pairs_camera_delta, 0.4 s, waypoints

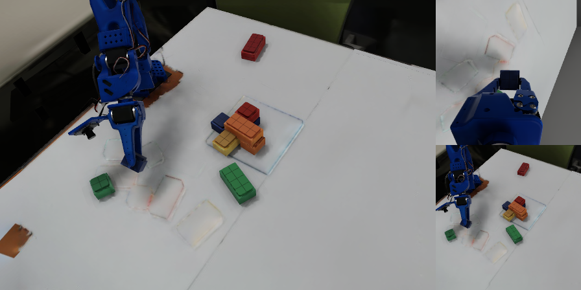R -135 17 596, 15 98 12, -5 13 -99, 30. Camera 536, -11 -59 -80

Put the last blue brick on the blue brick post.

position x=+65 y=-34 z=+4 rotation rx=+10.5 ry=+23.3 rz=-8.8 grip=-30
